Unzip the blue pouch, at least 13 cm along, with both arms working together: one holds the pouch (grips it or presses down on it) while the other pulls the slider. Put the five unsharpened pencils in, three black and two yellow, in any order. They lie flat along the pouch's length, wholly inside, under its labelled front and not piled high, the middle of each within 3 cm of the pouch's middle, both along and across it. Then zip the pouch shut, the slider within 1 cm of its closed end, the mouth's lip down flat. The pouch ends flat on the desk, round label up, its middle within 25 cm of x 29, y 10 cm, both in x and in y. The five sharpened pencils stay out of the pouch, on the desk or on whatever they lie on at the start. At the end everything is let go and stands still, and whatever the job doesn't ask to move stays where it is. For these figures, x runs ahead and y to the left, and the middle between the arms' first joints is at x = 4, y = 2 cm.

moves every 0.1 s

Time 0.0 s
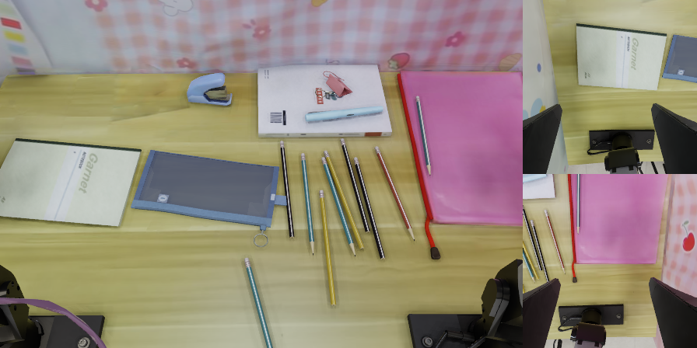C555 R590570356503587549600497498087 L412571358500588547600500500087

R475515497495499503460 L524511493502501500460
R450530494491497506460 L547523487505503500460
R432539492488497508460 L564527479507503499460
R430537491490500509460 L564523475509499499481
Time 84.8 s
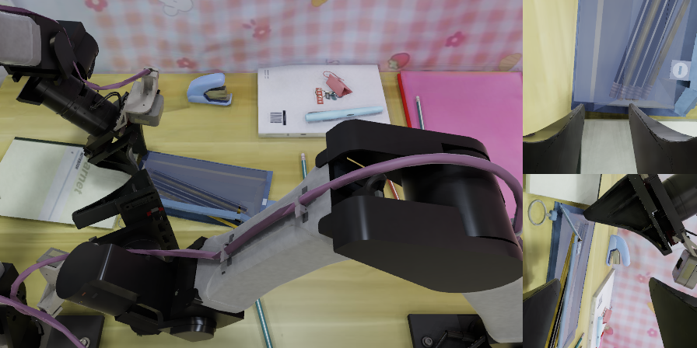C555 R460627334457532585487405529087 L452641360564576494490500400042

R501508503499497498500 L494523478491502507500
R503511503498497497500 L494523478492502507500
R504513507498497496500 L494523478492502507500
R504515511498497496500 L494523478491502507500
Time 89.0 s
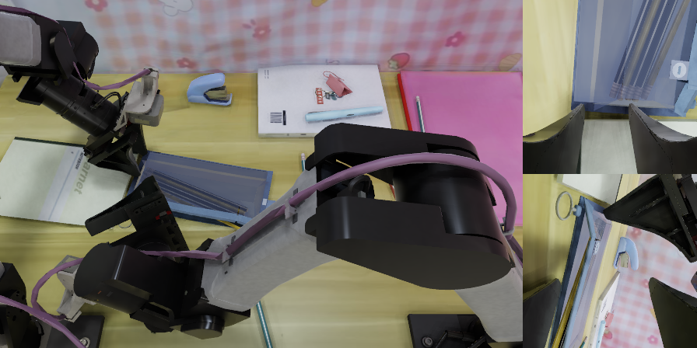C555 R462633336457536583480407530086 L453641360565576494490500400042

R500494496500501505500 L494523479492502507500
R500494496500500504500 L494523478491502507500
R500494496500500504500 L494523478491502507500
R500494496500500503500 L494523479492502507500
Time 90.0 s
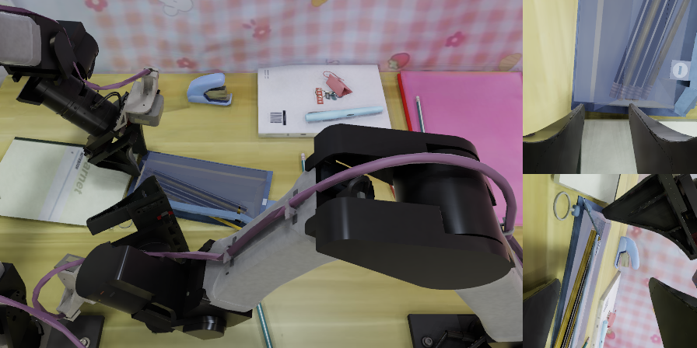C555 R462633336457535583482406530086 L453641360565576494490500400042

R500494496 L494523478491502507500
R499494496 L494523479492502507500
R498494497 L494523479492502507500
R498495499 L494523478491502507500
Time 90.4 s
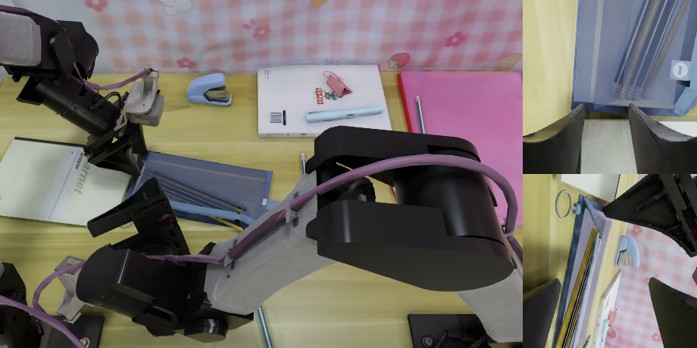C555 R462633335457534583482406530086 L453641360565576494490500400042

R498495499 L494523478491502507500
R498495499 L494523479492502507500
R498495499 L494523478492502507500
R498495499 L494523478491502507500
R498495499 L494523478491502507500
R498495499 L494523479492502507500
R498495499 L494523479492502507500
R498495500 L494523478491502507500
R499495500 L494523478491502507500
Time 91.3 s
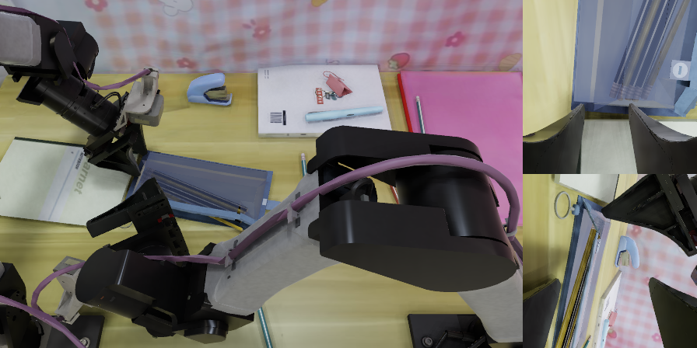C555 R462633334456534583483406530086 L453641360565576494490500400042

R499497501 L494523479492502507500
R499498501 L494523479492502507500
L494523478491502507500
L494523478491502507500
R501499506 L494523479492502507500
R502499511 L494523479492502507500
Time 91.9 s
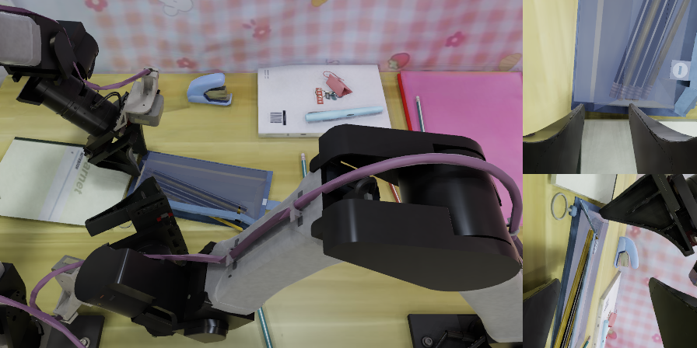C555 R462632334455534583484406530086 L453641360565576494490500400042

R503499516 L494523478491502507500
R504498519 L494523478491502507500
R505499521 L494523479492502507500
R505499518 L494523478492502507500
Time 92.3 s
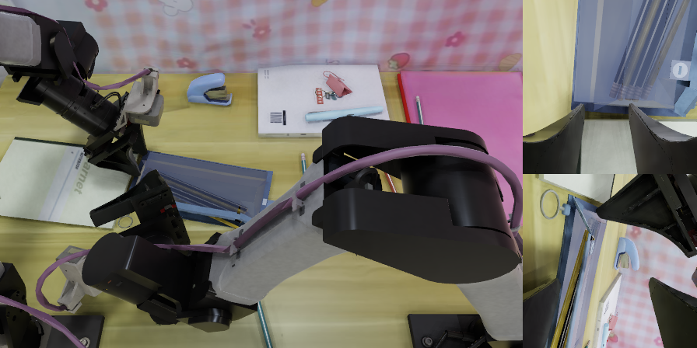C555 R462632338455534583485406531086 L453641360565576494490500400042

R503503512 L494523478491502507500
R503506508501500497500 L494523478491502507500
R504509507500500496500 L494523479492502507500
R505512506500500495500 L494523479492502507500
